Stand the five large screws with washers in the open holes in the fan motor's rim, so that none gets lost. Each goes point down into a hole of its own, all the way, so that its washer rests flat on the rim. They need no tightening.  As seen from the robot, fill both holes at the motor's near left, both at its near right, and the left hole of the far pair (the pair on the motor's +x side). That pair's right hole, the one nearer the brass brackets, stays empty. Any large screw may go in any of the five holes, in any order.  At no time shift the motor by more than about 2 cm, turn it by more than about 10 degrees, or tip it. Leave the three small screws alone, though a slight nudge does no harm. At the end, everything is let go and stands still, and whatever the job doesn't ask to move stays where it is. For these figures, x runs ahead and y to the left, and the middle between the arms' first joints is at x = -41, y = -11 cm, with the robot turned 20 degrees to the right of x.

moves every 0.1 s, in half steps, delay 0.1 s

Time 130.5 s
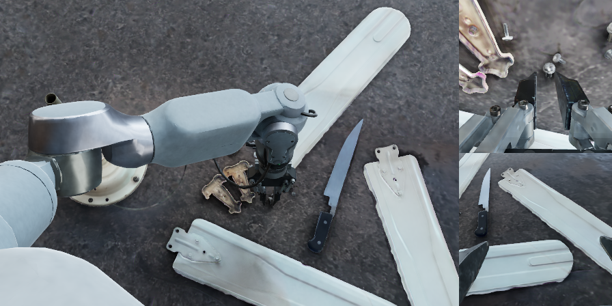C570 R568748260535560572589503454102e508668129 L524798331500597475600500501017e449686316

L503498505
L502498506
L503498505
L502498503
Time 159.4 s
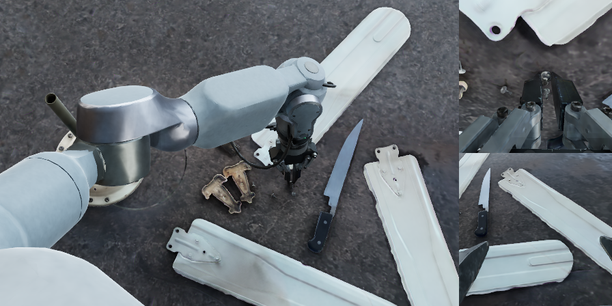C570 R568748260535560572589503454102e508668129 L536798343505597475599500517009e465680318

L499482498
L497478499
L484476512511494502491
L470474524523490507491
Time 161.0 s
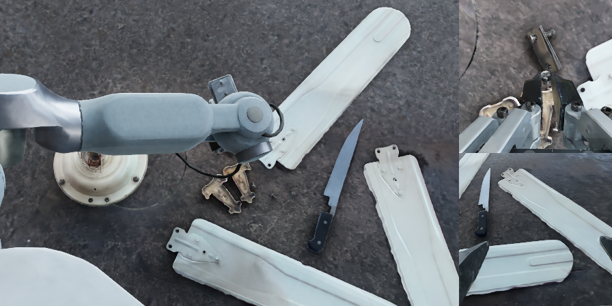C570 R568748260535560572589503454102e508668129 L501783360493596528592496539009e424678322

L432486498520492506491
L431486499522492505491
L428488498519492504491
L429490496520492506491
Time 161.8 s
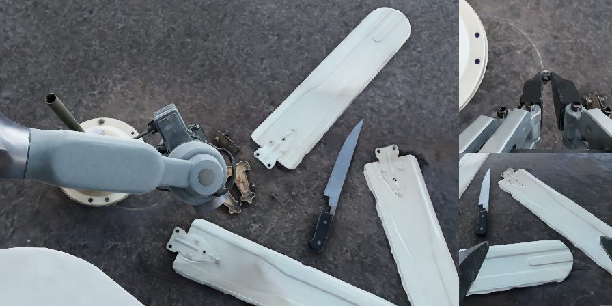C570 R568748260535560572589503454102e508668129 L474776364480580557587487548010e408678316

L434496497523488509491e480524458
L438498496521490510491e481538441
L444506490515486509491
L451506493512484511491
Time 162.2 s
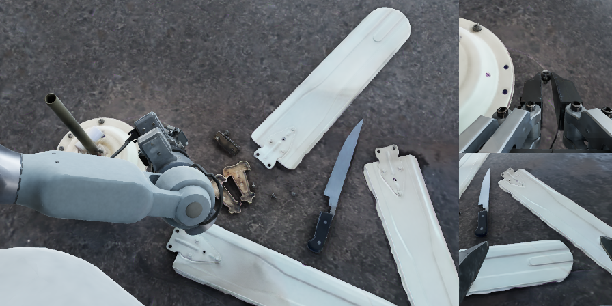C570 R568748260535560572589503454102e508668129 L463773365471567569584483551010e406683308

L460504500507484512491
L460508497503482512491
L455512496496480512491
L456514495489478512491
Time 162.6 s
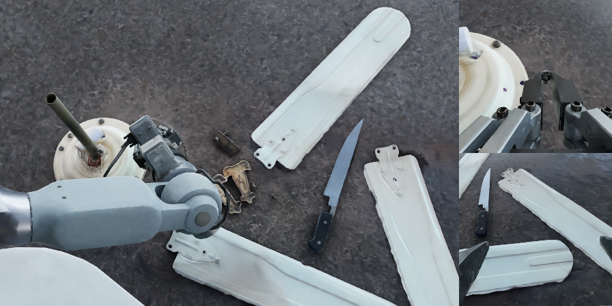C570 R568748260535560572589503454102e508668129 L457773366460559570581487558010e409693291

L464508499489480512491e551544416
L471512495486482509491e553534434
L475514497489488505491
L479512501495492503491
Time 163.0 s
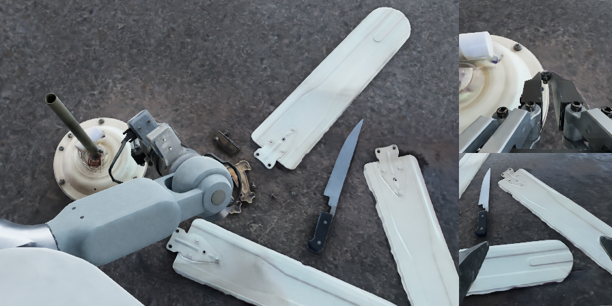C570 R568748260535560572589503454102e508668129 L452775366448561560574498567010e418701277

L487510501e517508478
L494510502e520510468
L492514495
L491514496
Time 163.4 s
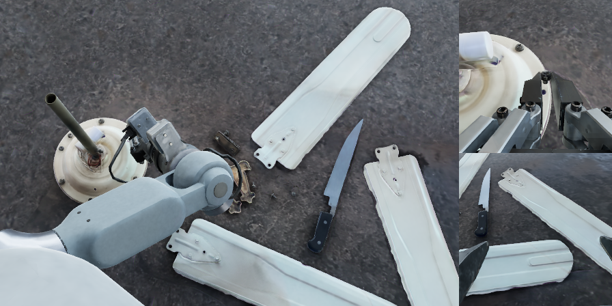C570 R568748260535560572589503454102e508668129 L451776367446561558573499568010e422703273

L497512499
L501510502e517506482
L501504502e515506483
L497504495
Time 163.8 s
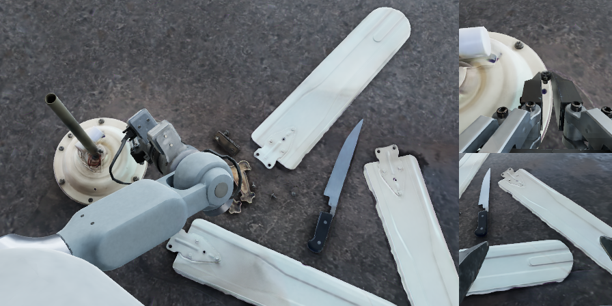C570 R568748260535560572589503454102e508668129 L451778367446561558573500568010e424703272

L491502496
L493502497
L494502499
L496500498
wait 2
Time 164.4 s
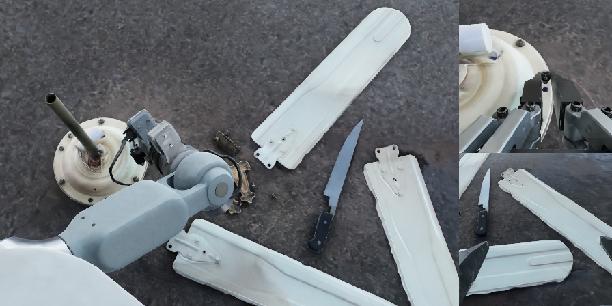C570 R568748260535560572589503454102e508668129 L451778367446561557573500569010e424704271

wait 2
L503504501
L506510498
L506508498
L509508499
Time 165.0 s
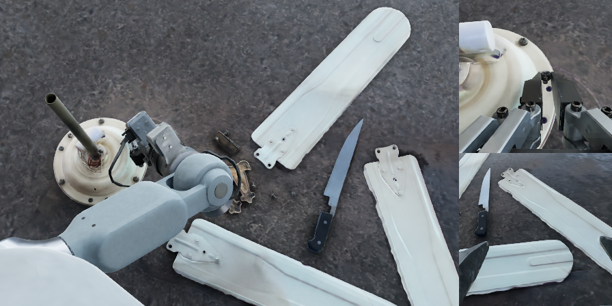C570 R568748260535560572589503454102e508668129 L450779366445561557572500569010e425704271

L507510500
L506510501e514504489
L506508501e514504489
L502508499
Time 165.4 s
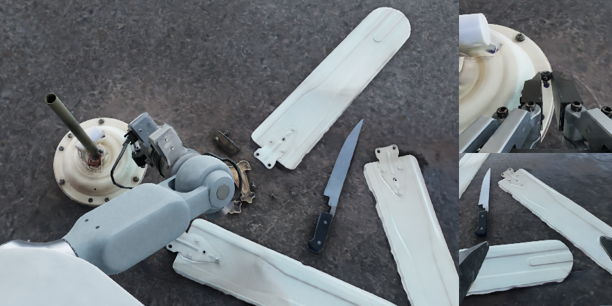C570 R568748260535560572589503454102e508668129 L451781367446561558573500569010e426704270

L500506500
L503506501
L503506501
L503504501
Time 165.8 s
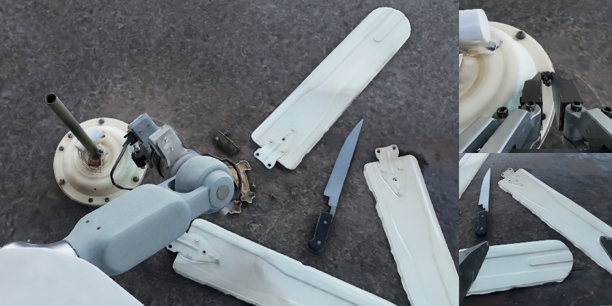C570 R568748260535560572589503454102e508668129 L451782367445561557573500569010e427704269

L504504502
L504504502
L504504502
L507504503
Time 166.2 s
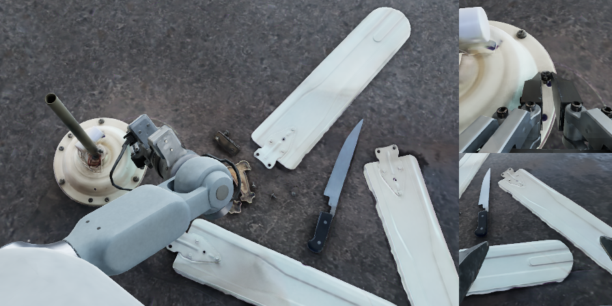C570 R568748260535560572589503454102e508668129 L450783367445561557573501569010e427704270

L506504501
L506504501
L507506500
L500500500
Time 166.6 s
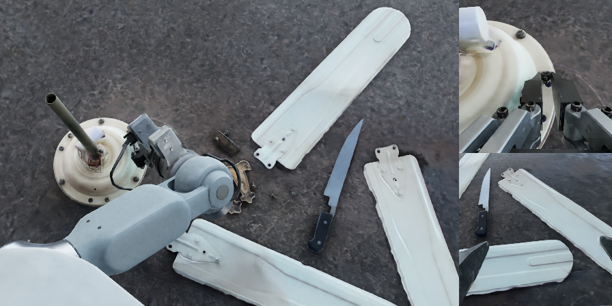C570 R568748260535560572589503454102e508668129 L450783367445561557572500569010e427704270

hold
hold
hold
hold
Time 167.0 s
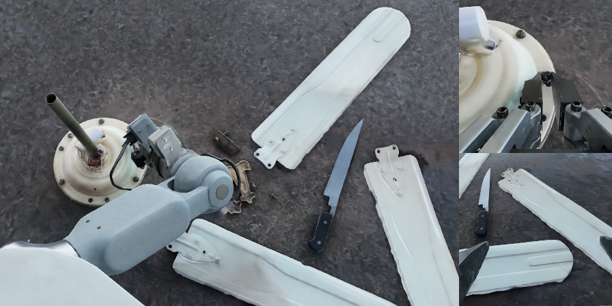C570 R568748260535560572589503454102e508668129 L450783367445561557572500569010e427704270

L501498502
L501494502
L500488500
L500484500
L499476498
L500468496
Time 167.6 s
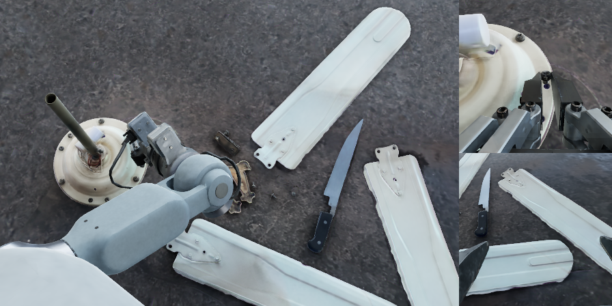C570 R568748260535560572589503454102e508668129 L451781367446562557573500569010e426704269

L501482497
L504498502e512504490
L502506503e518504491
L502510499
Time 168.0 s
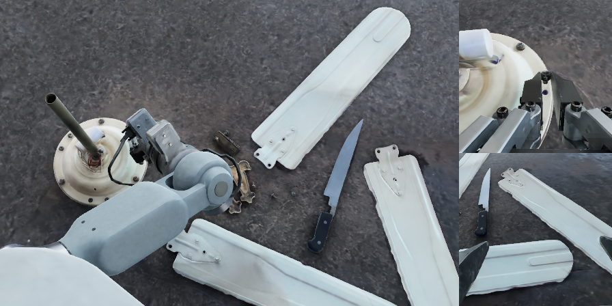C570 R568748260535560572589503454102e508668129 L451777367446561558573500569010e426704268

L500504500
hold
hold
hold
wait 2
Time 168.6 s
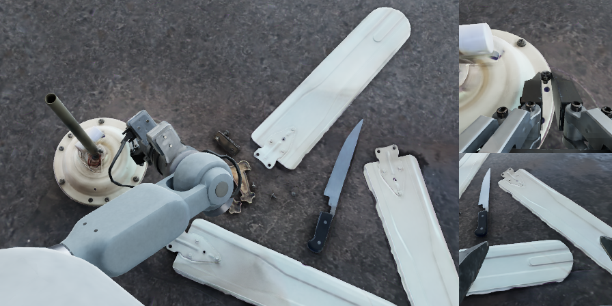C570 R568748260535560572589503454102e508668129 L451778367446561557573500569010e427704268

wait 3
L503506498
L505510497
L505508497
L504508500
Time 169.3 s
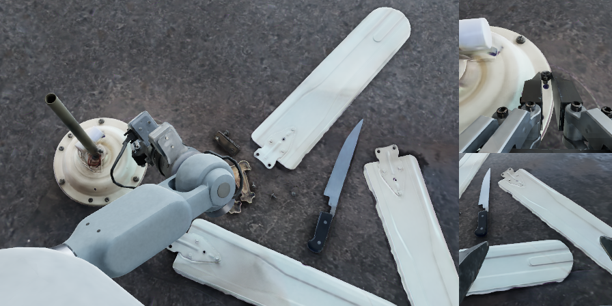C570 R568748260535560572589503454102e508668129 L451779367445561557572500569010e428704268

L503512501
L502512499
L502508499
L503506501
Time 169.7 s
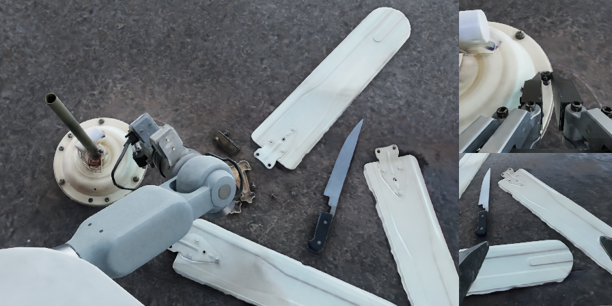C570 R568748260535560572589503454102e508668129 L451781366445561557572500569010e428705268

L501504502
L500504500
L500504500
L500506500
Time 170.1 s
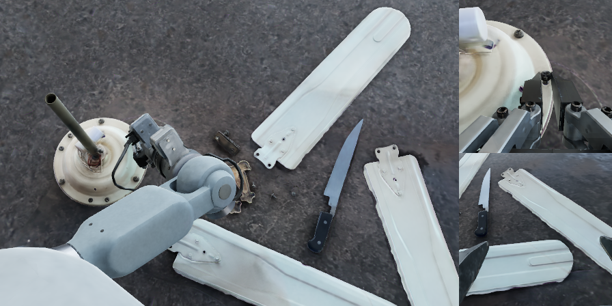C570 R568748260535560572589503454102e508668129 L451782367445561557573500569010e429705268

L501504502
L501504502
L501504502
L500506500
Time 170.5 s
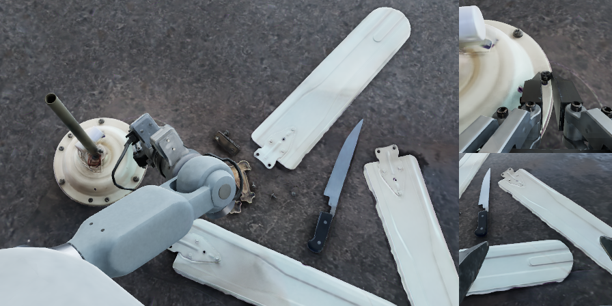C570 R568748260535560572589503454102e508668129 L451783367445561557573500569010e429705268

L500506500
L502504499
L502504499
L502508499
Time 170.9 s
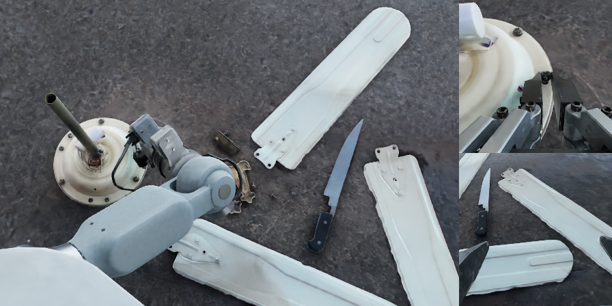C570 R568748260535560572589503454102e508668129 L451783367445561557573500569010e429705268

L501510497
L501506497
Le499498510
Le498498511
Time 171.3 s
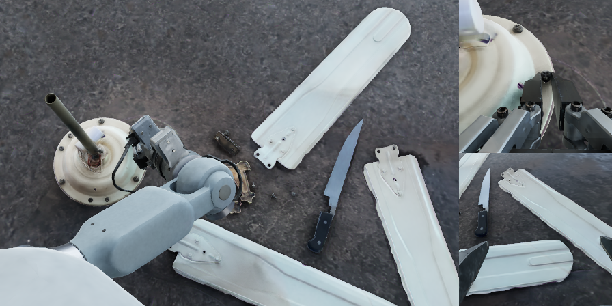C570 R568748260535560572589503454102e508668129 L451784367445561557573500569010e429705268

hold
hold
hold
L502500499500500500514
L502500499500500500508
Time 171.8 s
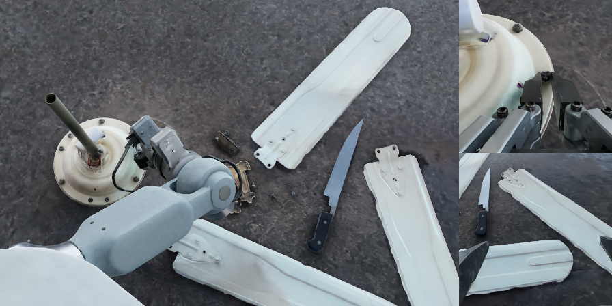C570 R568748260535560572589503454102e508668129 L451784367446561557573500569010e429704269

L502494499500500500505
L499488498
L502478499
L500474496
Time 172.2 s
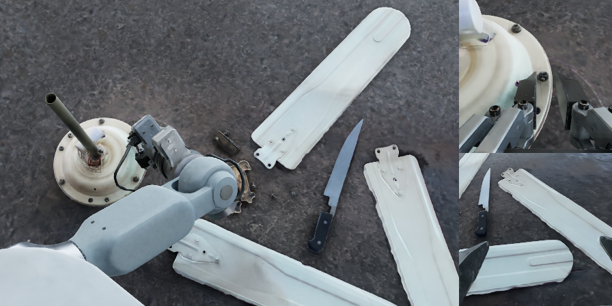C570 R568748260535560572589503454102e508668129 L452783367446562557572500569017e429704269

L518472479
L535472461
L531484471
L526488474
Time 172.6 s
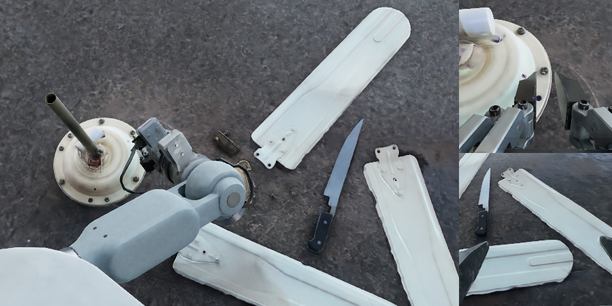C570 R568748260535560572589503454102e508668129 L456778362446561557572500569017e429705267

L522486472e519504474
L530488469e524504471
L521492473
L511492484
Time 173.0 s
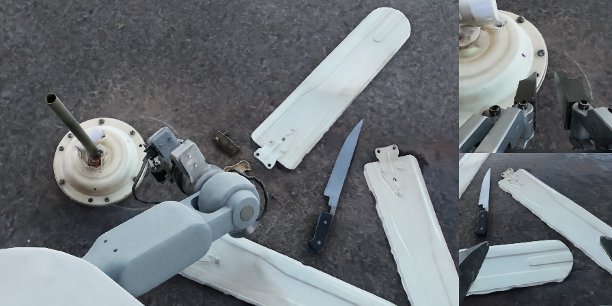C570 R568748260535560572589503454102e508668129 L461776357446561557573500569017e432705263

L514482481
L518470479
L509480485
L498494494
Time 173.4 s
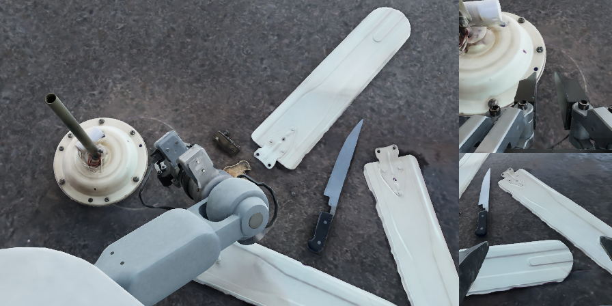C570 R568748260535560572589503454102e508668129 L465771354446561558573500568017e435705258

L494500499
L494500499
L494498499
hold
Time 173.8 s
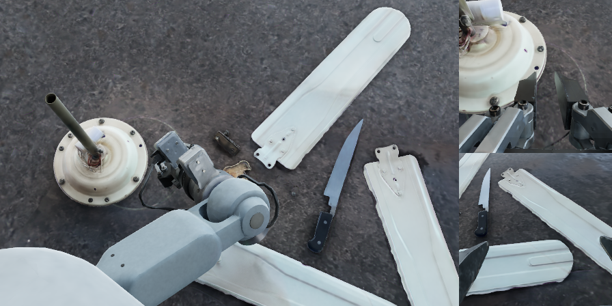C570 R568748260535560572589503454102e508668129 L465771353446561557573500569017e436705257

hold
hold
hold
hold
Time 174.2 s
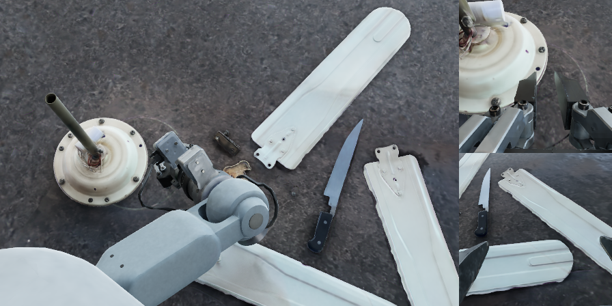C570 R568748260535560572589503454102e508668129 L465771353446561557573500569017e435705257

hold
hold
hold
hold
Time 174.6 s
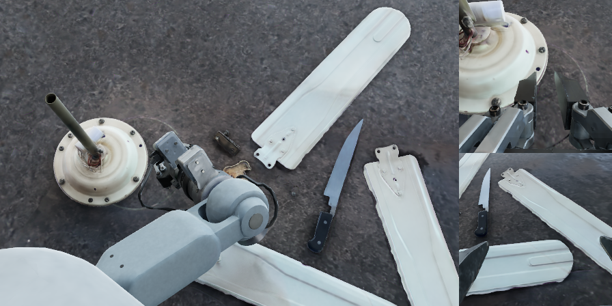C570 R568748260535560572589503454102e508668129 L465771353446561557573500569017e435705256

hold
hold
hold
hold
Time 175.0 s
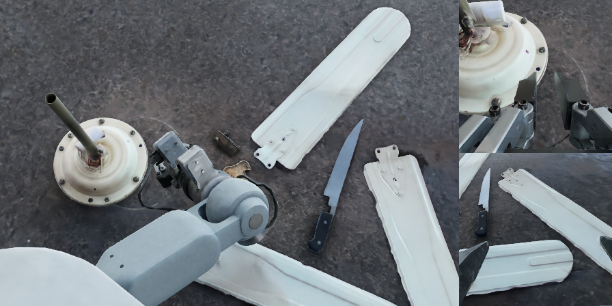C570 R568748260535560572589503454102e508668129 L465771353446561557573500569017e435705256

done
